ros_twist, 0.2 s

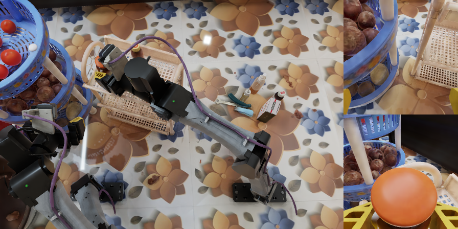R 326 215 383, 55 80 -24, 82 -57 1, 44. L 194 353 305, 83 -3 -56, -2 -100 3, 93. Camera -26 23 987, 33 0 -94, 0 -100 0

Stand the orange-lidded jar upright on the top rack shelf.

right_twist: {linear: {x: -0.002, y: 0.001, z: -0.002}, angular: {x: 0.01, y: 0.01, z: -0.02}}
right_gripper: {position: 0.039}
left_twist: {linear: {x: 0.000, y: 0.000, z: 0.000}, angular: {x: 0.00, y: 0.00, z: 0.00}}
left_gripper: {position: 0.093}
